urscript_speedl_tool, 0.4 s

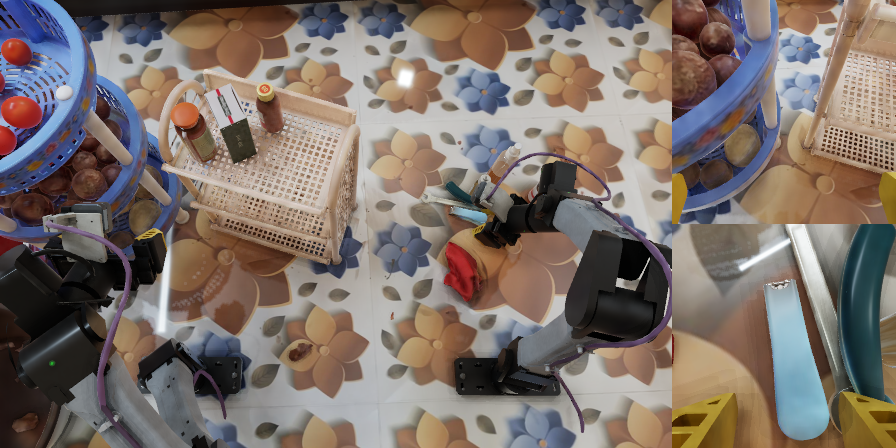R 316 967 346, -51 82 25, 47 2 88, 48. L -328 682 222, 3 56 83, 100 -3 -2, 93. Camera 987, 0 94 33, 100 0 0

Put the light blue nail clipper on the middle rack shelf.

speedl(in_tool([-0.003, -0.003, 0.004, 0.01, -0.01, 0.00]), a=5) # right
rq_move(163) # right
speedl(in_tool([0.000, 0.000, 0.000, 0.00, 0.00, 0.00]), a=5) # left
rq_move(0) # left
